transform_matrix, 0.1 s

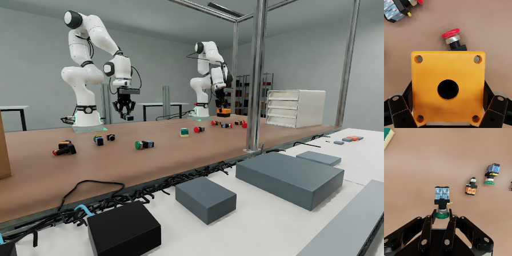R 312 -367 116, -2 0 -100, 13 -99 0, 40. L 461 349 120, 24 5 -97, 21 -98 0, 77. Camera 1474 -734 245, -78 60 -17, 61 80 1
right matrix: 0.991 0.131 -0.017 0.312 0.131 -0.991 -0.003 -0.367 -0.017 0.000 -1.000 0.116; gripper: 0.040
left matrix: 0.947 0.215 0.238 0.461 0.210 -0.977 0.047 0.349 0.242 0.005 -0.970 0.120; gripper: 0.077

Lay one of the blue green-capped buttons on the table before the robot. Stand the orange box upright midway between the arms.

right matrix: 0.999 0.036 -0.002 0.287 0.036 -0.999 0.006 -0.301 -0.002 -0.006 -1.000 0.102; gripper: 0.000
left matrix: 0.951 0.173 0.256 0.430 0.167 -0.985 0.045 0.283 0.260 0.000 -0.966 0.125; gripper: 0.038
